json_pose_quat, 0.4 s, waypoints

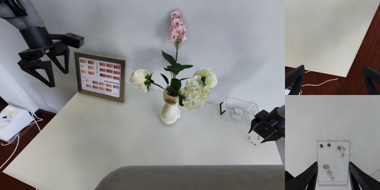R 339 -395 57, -10 17 -98, 86 51 0, 46. L 399 312 313, -21 -15 -97, -98 -2 22, 86. Base. Camera 65 61 575, 70 0 -72, 0 -100 0
{"right": {"position": [0.339, -0.395, 0.057], "rotation": [0.084, -0.493, -0.865, -0.049], "gripper": 0.046}, "left": {"position": [0.399, 0.312, 0.313], "rotation": [0.129, 0.713, -0.689, -0.025], "gripper": 0.086}, "base": [0.000, 0.000, 0.000]}

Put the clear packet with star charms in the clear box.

{"right": {"position": [0.400, -0.389, 0.108], "rotation": [-0.053, -0.350, -0.935, -0.002], "gripper": 0.034}}
